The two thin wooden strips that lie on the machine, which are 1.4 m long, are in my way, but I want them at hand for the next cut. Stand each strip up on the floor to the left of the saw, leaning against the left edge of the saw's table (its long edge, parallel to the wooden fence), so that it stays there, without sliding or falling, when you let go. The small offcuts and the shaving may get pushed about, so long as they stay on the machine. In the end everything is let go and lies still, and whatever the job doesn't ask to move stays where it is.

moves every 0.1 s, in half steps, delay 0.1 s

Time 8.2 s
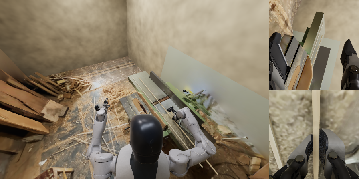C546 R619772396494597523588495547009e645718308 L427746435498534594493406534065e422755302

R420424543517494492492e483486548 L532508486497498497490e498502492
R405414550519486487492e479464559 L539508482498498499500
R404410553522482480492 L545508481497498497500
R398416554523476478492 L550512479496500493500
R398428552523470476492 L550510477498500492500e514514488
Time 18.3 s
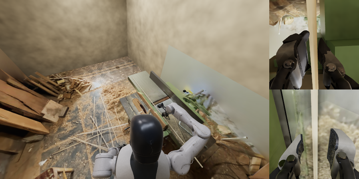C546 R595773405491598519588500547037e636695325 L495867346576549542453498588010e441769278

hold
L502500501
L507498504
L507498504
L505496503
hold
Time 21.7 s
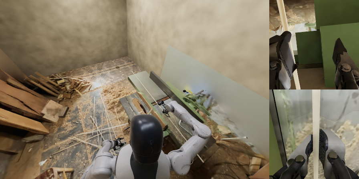C546 R596762415498595532586485550009e634691326 L479835357568563537457493590054e422761265

R483434531513488485493 L481380573507504521500e461480534
R476438529512486483493 L489376579508504523500e454476555
R474440527512486483493 L492380574507508527500
R470448522510484483493 L504378575508510525500
R468452520510482481493 L505378579511508526500
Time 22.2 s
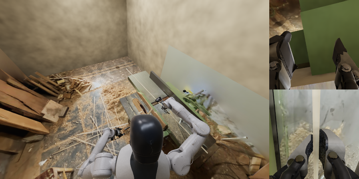C546 R593749421508591541576468556009e630685329 L475807375554576536464482592054e416756277

R466458519508480482493 L514380581513506526500e475464605
R463462517508478482493 L522382581514506525500e477452615
R465468517509478479493 L522388579514508532500
R463472515509478479493 L531386583516508531500
R460478512507478480493 L542390586517508529500
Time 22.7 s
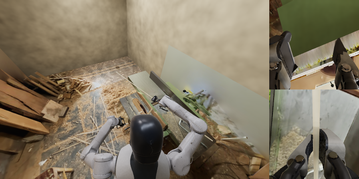C546 R584741425516585550555450567009e624680333 L479777397532584543477463590054e418747306

R458480514507476480493 L546394587517506529500e530430620
R456486515510474481493 L555402587519506528500e537418615
R456490515510472483493 L553406590522506532500
R456498513510472483493e481484507 L563414589522504530500
R454500515511472485493e481486507 L572418589521504528500e576420584
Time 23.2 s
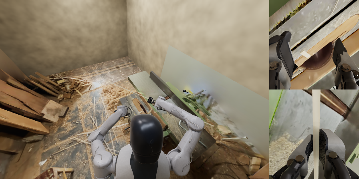C546 R576739429516579560532439572009e620678335 L491756417514582555491445583054e429734329

R458502513511472487493 L570434582520504524500e568416568
R462502512510474489493 L561442580522504523500
R469506510508478492493 L555458565517504520500
R471506509507480494493 L552466553515502517500
R479506505505486497493 L536478538511502512500e538448519
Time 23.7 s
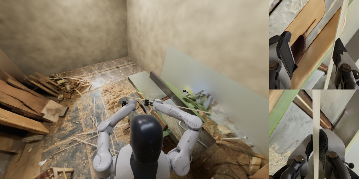C546 R567741432508572569511431571009e617677336 L507744435501573568504432573054e446719342

R484502504504490499493 L528484528508502508500e520452516
R490500502 L506488517506500507500
L503494505
hold
R500496502
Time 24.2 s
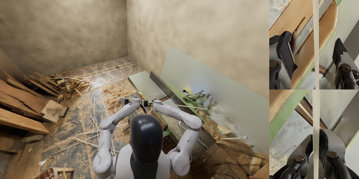C546 R565741433506571570507430571009e617678336 L510742438499571571507430571054e452713345

R500496502
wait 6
L502514518
L505530538
L500542543498498500487
L500542543498498500487
L499530531500500500477
L497520519500500500484
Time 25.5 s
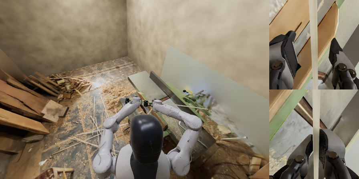C546 R565741433506571570507430571009e617677336 L511750448500571571507430571037e457713345

L496510509500500500464
L499504502500498502472
L500500500500500500485
L502500500500500500492e499490502
L500500500500500500492
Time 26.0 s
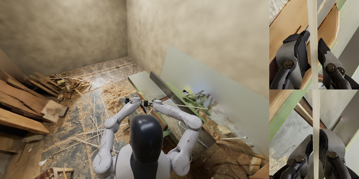C546 R565741433506571570507430571009e617677336 L511751449499571571507430571010e459712345

L500500500500500500492
hold
hold
R500500498500500500530
R500500498500500500530
R507494486500498502523 L488502501500498498492
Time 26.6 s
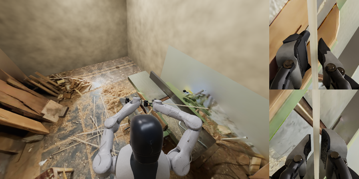C546 R565741432505571570507430571032e619677335 L511752449500571571507430571010e458712345

R516486471501496504506 L476502502497496497492
R530476453501494506500 L455508501497492495492
R537470441500492506500 L444510499496492491492
R548464428500490508500 L425518490494490485492
R554460419501490512500 L413520482493488479492
